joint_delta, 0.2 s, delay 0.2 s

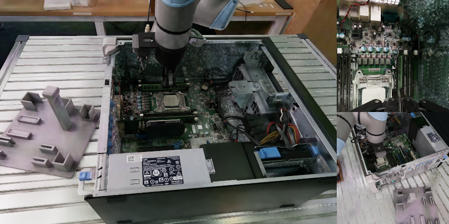R joints 58 -101 143 -122 -96 -121, 280 -51 63, -19 0 -98, -98 2 19, 6. Camera 749 -133 505, -63 13 -77, 13 99 7

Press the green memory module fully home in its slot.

R501487492525501501499
